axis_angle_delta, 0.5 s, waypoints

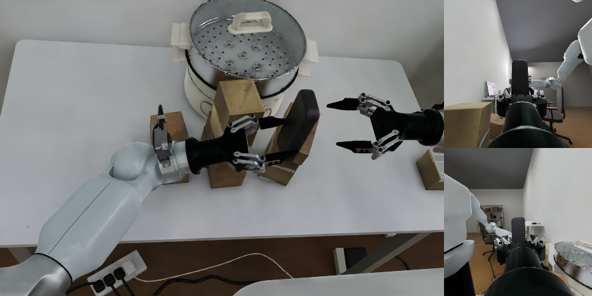R 415 -138 346, 4 100 -1, 100 -4 0, 82. L 417 -68 303, 0 -94 35, -100 0 0, 62. Camera 8 202 915, 52 -19 -83, -11 -98 16

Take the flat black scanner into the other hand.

right position: 0.0 0.9 1.1; rotation: 0.28 0.08 0.96 2.3; gripper: 8.3
left position: 0.0 0.0 0.0; gripper: 2.1
